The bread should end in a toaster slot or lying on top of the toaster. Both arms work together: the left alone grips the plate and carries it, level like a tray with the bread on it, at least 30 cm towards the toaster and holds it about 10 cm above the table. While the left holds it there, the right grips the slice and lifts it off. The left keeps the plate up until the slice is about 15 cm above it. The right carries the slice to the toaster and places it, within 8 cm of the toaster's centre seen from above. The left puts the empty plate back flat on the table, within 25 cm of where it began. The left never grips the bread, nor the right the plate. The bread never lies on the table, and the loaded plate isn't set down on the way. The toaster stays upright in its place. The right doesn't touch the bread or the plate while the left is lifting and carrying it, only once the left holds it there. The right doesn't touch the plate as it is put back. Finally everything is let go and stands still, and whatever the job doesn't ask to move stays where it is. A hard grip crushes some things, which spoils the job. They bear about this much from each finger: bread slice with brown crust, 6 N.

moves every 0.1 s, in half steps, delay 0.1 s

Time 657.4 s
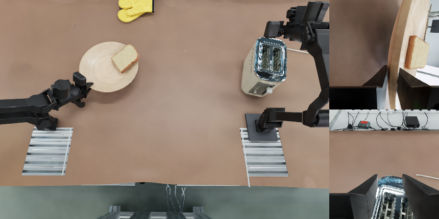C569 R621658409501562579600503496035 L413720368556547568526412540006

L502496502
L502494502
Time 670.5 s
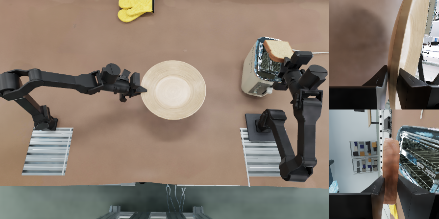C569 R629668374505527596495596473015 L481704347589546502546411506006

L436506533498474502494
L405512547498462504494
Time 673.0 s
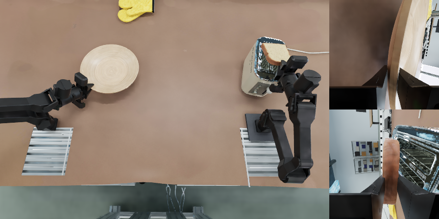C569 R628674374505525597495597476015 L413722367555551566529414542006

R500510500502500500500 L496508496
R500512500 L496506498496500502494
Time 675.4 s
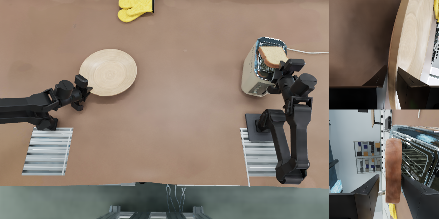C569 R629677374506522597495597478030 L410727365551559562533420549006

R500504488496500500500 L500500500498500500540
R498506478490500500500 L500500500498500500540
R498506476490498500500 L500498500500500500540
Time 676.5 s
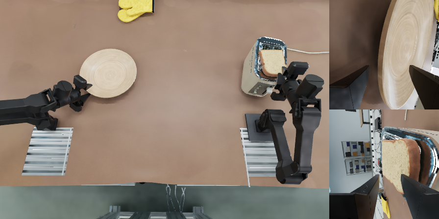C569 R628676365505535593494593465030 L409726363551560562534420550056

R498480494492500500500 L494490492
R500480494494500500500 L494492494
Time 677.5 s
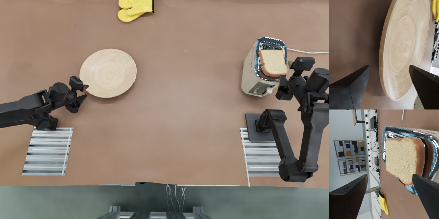C569 R627669362504542591494591458062 L407723360551560562534420550056

L496492494
L496492494
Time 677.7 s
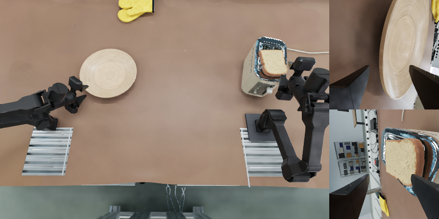C569 R628669362505542591493591458060 L406722359551560562534420549056

L496492494
L496494494
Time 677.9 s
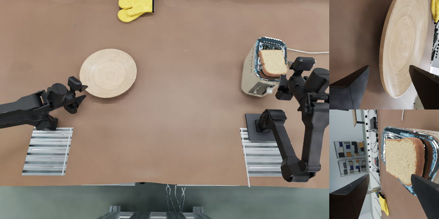C569 R628669363505542591493591458060 L406721359551560562534420549056

L496494494
L496494494
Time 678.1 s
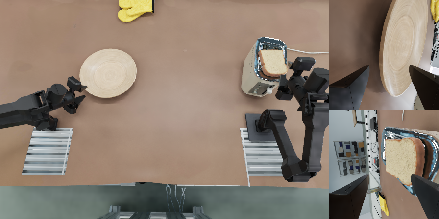C569 R628669363505542591493591458060 L405721358551560562534420549056

L496494494
L496494496
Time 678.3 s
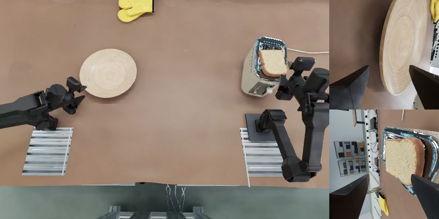C569 R628669363505542591493591458060 L405720357551560562534420549056

L496494496
L496494496
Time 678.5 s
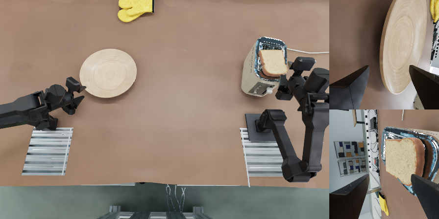C569 R628669363505542591493591458060 L405720357551560562534420549056

L498496498
hold
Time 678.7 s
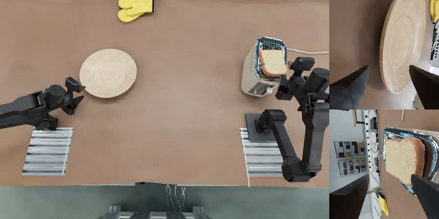C569 R628669363505542591493591458060 L404719357551560562534420549056

hold
hold
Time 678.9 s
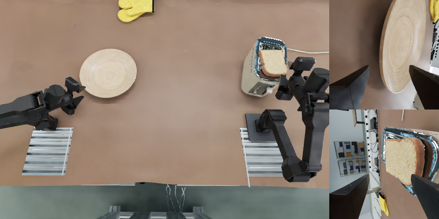C569 R628669363505542591493591458060 L404719357551560562534420549056

hold
hold
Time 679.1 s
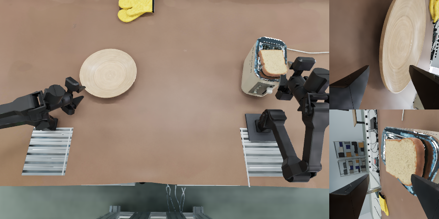C569 R628669363505542591493591458060 L404719357551560562534420549056

hold
hold
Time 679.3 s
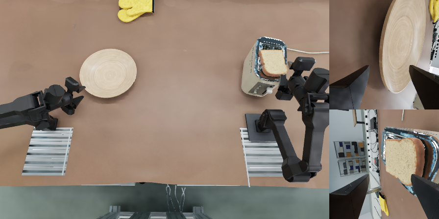C569 R628669363505542591493591458060 L404719357551560562534420549056

hold
hold
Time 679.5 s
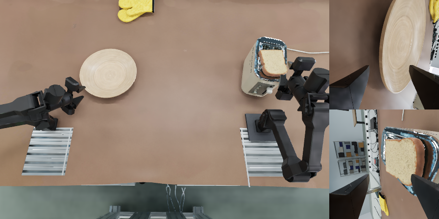C569 R628669363505542591493591458060 L404719357551560562534420549056

hold
hold
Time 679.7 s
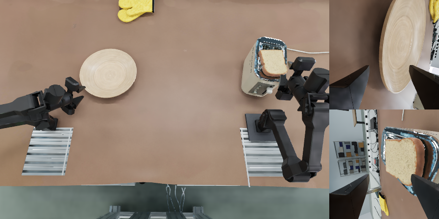C569 R628669363505542591493591458060 L404719357551560562534420549056

hold
hold
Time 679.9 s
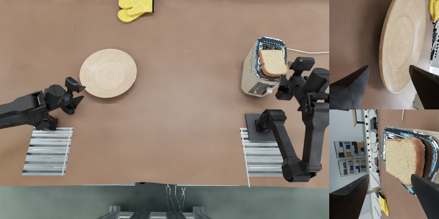C569 R628669363505542591493591458060 L404719357551560562534420549056

done
